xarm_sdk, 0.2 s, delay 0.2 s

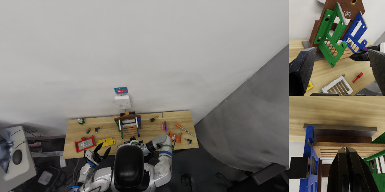R 236 22 91, 61 19 -77, -28 96 1, 0. L 161 181 196, 83 -54 -13, -46 -80 38, 63. Camera 30 -40 1205, 43 -2 -90, -1 -100 2
right.set_servo_cartesian([235.7, 22.0, 91.3, 179.1, 39.4, -164.4])
right.set_gripper_position(0)
left.set_servo_cartesian([160.9, 180.9, 195.8, 109.2, -66.1, 39.2])
left.set_gripper_position(662)

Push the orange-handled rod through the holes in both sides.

right.set_servo_cartesian([201.6, 8.5, 106.7, 178.4, 35.9, -165.9])
right.set_gripper_position(271)
left.set_servo_cartesian([160.8, 180.9, 195.8, 109.0, -66.1, 39.2])
left.set_gripper_position(675)
